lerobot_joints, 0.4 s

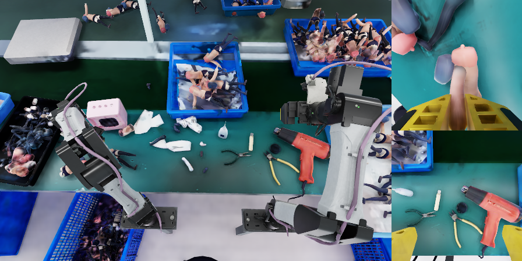R joints -12 76 98 -83 -6 -12, 275 -269 315, 51 0 -86, 4 -100 2, 87. L joints 41 107 81 -67 -2 -30, 248 452 80, -5 1 -100, 94 -33 -5, 12. Camera -96 46 890, 47 2 -88, 2 -100 -1
{"right_j1.pos": -11.9, "right_j2.pos": 75.9, "right_j3.pos": 98.5, "right_j4.pos": -82.5, "right_j5.pos": -6.1, "right_j6.pos": -12.3, "right_grip.pos": 92, "left_j1.pos": 40.6, "left_j2.pos": 106.8, "left_j3.pos": 81.3, "left_j4.pos": -66.9, "left_j5.pos": -2.3, "left_j6.pos": -29.6, "left_grip.pos": 13}

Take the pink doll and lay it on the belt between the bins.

{"right_j1.pos": 1.3, "right_j2.pos": 67.0, "right_j3.pos": 84.9, "right_j4.pos": -68.8, "right_j5.pos": -3.4, "right_j6.pos": -25.8, "right_grip.pos": 91, "left_j1.pos": 33.5, "left_j2.pos": 97.8, "left_j3.pos": 82.9, "left_j4.pos": -74.1, "left_j5.pos": -0.7, "left_j6.pos": -42.7, "left_grip.pos": 0}
